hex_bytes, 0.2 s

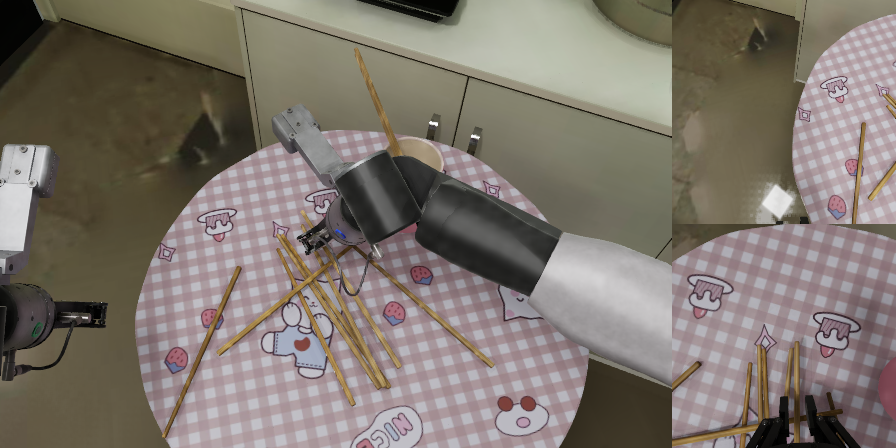R -16 777 460, -21 91 34, 86 1 51, 15. L -277 692 314, 2 91 42, 100 -1 -4, 15. Camera 823, 0 85 53, 100 0 0

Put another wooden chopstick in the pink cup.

7F7803807800800800CA1800800800800800800CA3
